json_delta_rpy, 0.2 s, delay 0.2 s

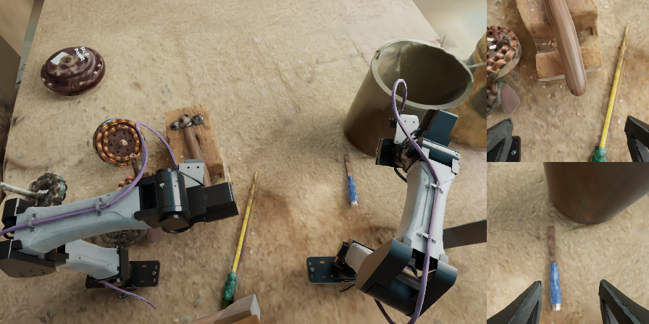R 273 -430 228, 56 -11 -82, -17 -99 2, 45. L 130 81 263, 47 2 -88, 2 -100 -1, 89. Camera -119 -30 904, 48 -1 -88, -2 -100 -1

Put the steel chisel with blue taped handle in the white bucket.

{"right": {"position": {"x": -8.8, "y": 7.4, "z": -27.6}, "rotation": {"roll": 0.4, "pitch": 0.3, "yaw": 1.1}, "grip": 0.58}}
